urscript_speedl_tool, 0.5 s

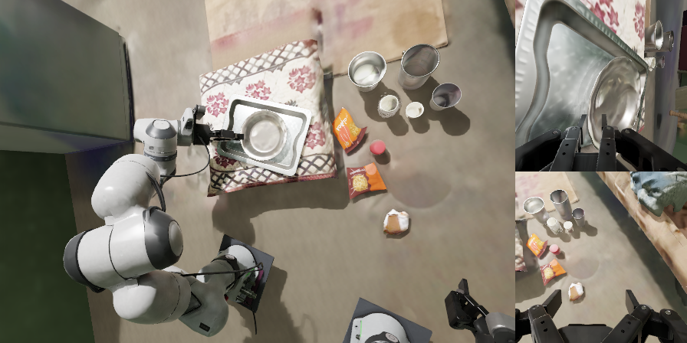R 216 627 -221, 16 89 43, 95 -2 -30, 88. L -434 922 132, 75 67 -1, 67 -75 0, 23. Camera 961, -36 93 0, 93 36 0

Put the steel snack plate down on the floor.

speedl(in_tool([0.000, 0.000, 0.000, 0.00, 0.00, 0.00]), a=5) # right
rq_move(0) # right
speedl(in_tool([0.000, 0.017, 0.019, 0.00, 0.00, 0.00]), a=5) # left
rq_move(185) # left
